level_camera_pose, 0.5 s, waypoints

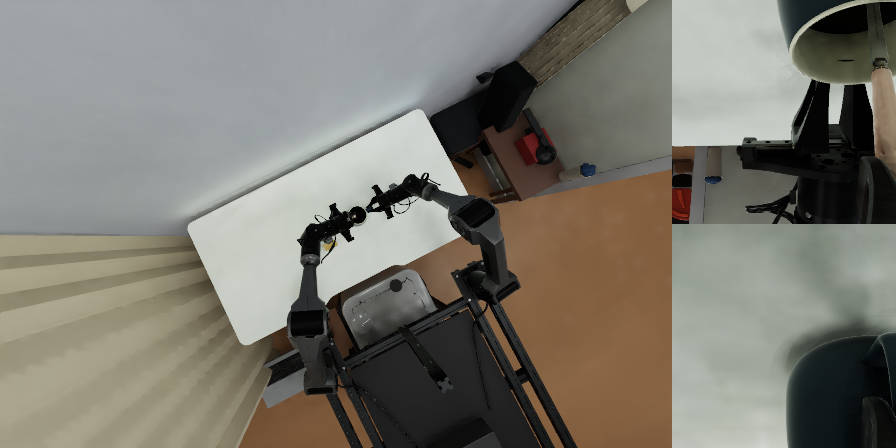R 143 990 122, -58 76 -29, 45 0 -89, 14. L 64 887 77, 62 70 34, -47 -2 88, 11. Camera 1048, 0 100 6, 100 0 0
R536748280442576471545500411014 L516722269562570534453498588011

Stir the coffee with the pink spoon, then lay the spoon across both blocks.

R536748280442576471545500411000 L522722275563571532455500589000
